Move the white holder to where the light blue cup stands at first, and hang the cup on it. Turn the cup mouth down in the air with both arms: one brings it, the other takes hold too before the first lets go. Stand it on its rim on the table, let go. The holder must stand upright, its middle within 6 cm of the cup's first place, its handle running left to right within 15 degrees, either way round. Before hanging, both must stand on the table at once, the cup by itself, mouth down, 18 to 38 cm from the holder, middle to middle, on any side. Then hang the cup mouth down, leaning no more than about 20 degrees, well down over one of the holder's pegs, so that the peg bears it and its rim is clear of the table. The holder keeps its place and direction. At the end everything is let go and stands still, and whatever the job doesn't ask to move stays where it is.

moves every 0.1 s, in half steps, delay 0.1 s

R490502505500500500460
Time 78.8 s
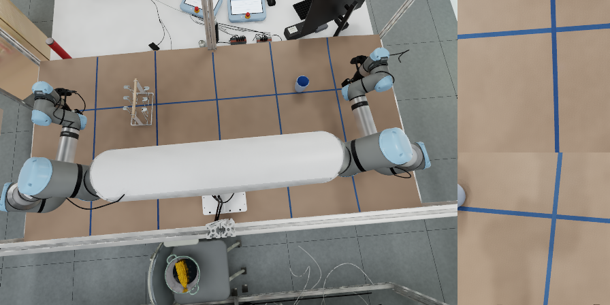C577 R677859428497600496598504518087 L279859381491599487600510503088

R481504510500500500460
R452510521501500499460
R427514534
R387520552501500499464
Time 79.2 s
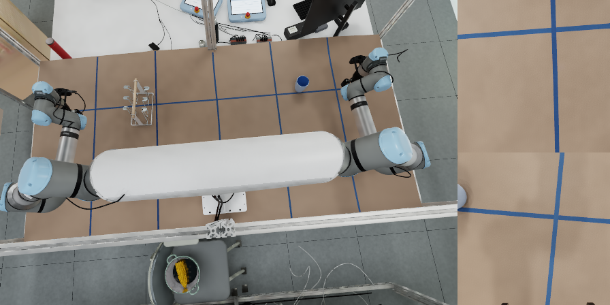C577 R674860430497600496598503518061 L279859381491599487600510503088

R353526565504500498481
R326532577504500498495
R306536584504500498494
R306538584
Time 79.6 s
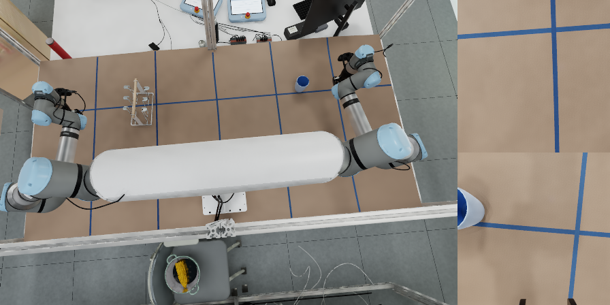C577 R659863436498600497598502517043 L279859381491599487600510503088

R309540581503498497500
R331546572
R352552563503498497500
R380560550
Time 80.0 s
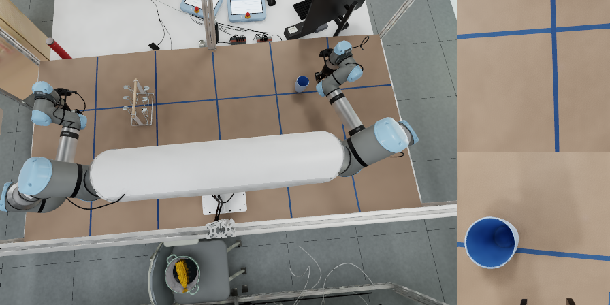C577 R637868446499600498598501518042 L279859381491599487600510503088

R400566542
R427560531
R447550523503500500500
R465534515
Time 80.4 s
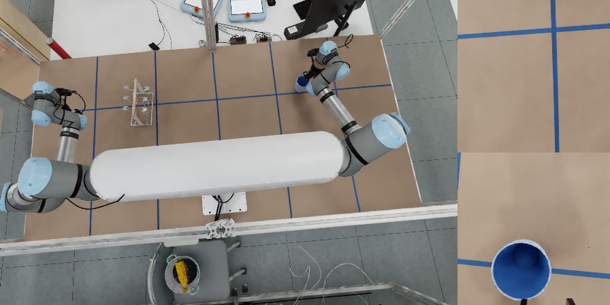C577 R625875451500600499598500518042 L279859381491599487600510503088

R479520508
R488510505
R492504503
R495502503
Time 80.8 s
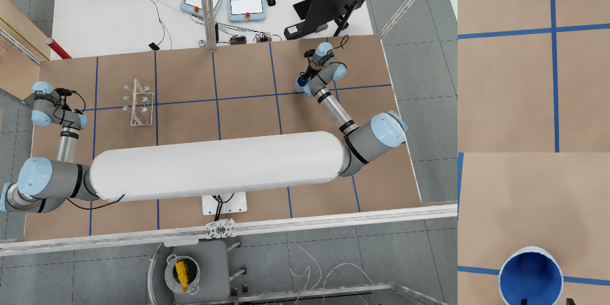C577 R622878452500600500598500518042 L279859381491599487600510503088

R496500502
hold
hold
hold
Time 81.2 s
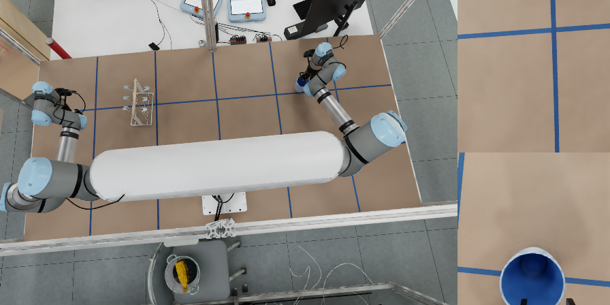C577 R621878453500600500598500518042 L279859381491599487600510503088

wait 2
R506502505
R512502511
R522506523
R534508534
R533518532
R530526527
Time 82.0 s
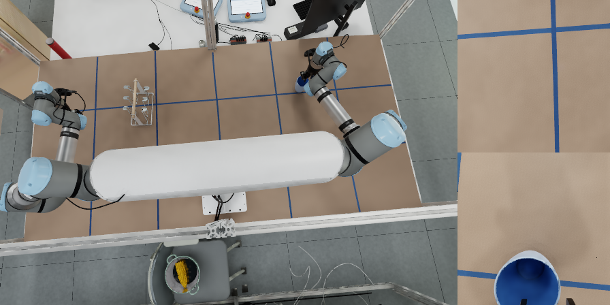C577 R623879455500600500598500518042 L279859381491599487600510503088

R521540519
R515548511
R509546505
R503542503
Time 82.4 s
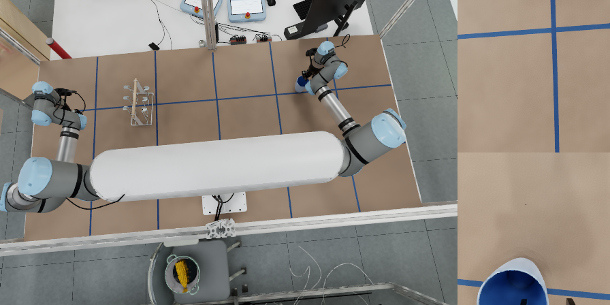C577 R626883457500600500598500518042 L279859381491599487600510503088

R501530501
R501520501
R500512500
R501506499
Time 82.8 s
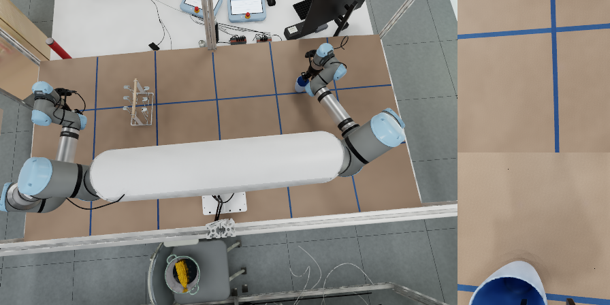C577 R626887458500600500598500518042 L279859381491599487600510503088

hold
hold
hold
R503502500500500500460 L507494501501502499500
R503502500500500500460 L517486502501502496500
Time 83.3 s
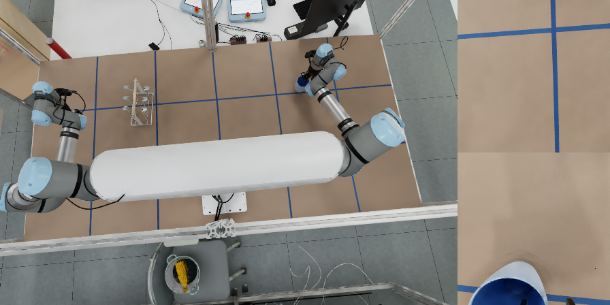C577 R626888458500600500598500518042 L279859381491599487600510503088

R503504500500500500460 L541466505505506488500
L561446507508510483500
R500502500500500500469 L595420510514516475500
R500500500500500500485 L623398513517520469500
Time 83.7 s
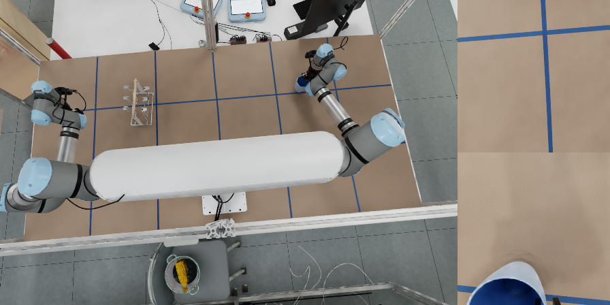C577 R626888458500600500598500518011 L283855382494599489600506500088

R499482499499500499494 L652386516522526463500
R499466499499500499494 L674380516526528459500
R488434495499500499494 L693388515529530456500
R478408491 L706396513530532454500
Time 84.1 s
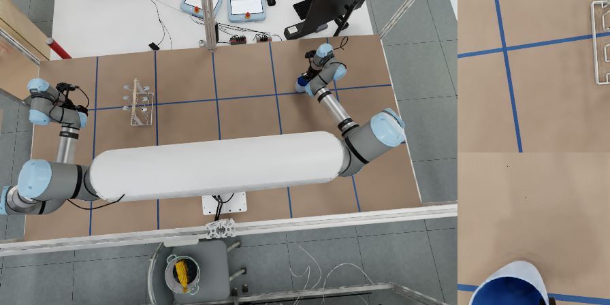C577 R626887457500600500598500518006 L300843384508600497599492491088

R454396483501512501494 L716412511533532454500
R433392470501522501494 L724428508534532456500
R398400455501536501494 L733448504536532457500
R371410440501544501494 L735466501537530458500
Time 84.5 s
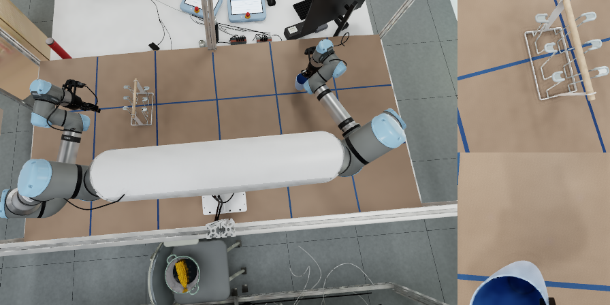C577 R621876456500600500599500514006 L325832386527596509594476476088

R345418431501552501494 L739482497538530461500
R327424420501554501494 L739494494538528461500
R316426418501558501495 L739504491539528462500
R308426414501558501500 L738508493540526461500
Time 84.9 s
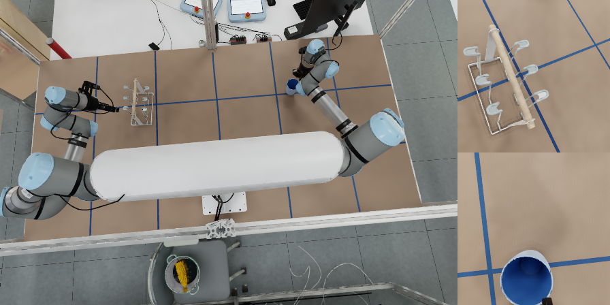C577 R605866448500600500600500494000 L353829387543588519585467460088

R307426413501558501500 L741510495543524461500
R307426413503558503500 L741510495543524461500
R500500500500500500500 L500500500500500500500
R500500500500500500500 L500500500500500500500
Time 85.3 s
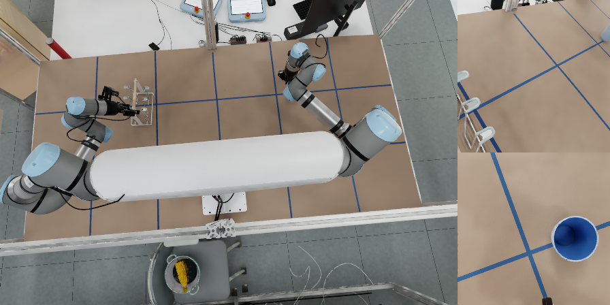C577 R582858438500600501596501471000 L381831387557577528575464445088

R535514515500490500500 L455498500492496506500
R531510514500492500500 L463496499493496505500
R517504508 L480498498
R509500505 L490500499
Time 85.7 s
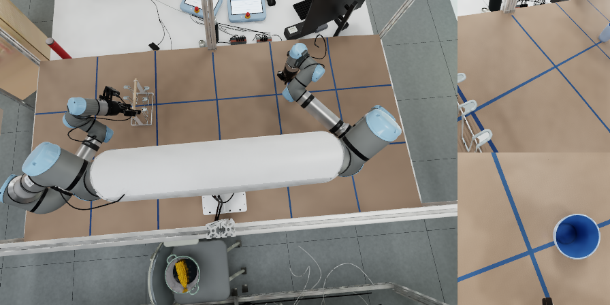C577 R584859439500600501596501472000 L379831387556578527576464446088

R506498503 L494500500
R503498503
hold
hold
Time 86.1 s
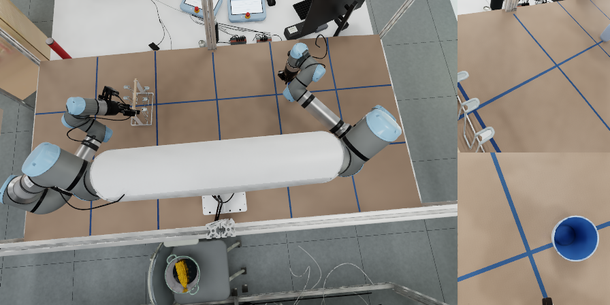C577 R584859439500600501596501473000 L378831387556578527576464446088

hold
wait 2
R507502501500500500540
R514506502500500500540
R540518506499500499540
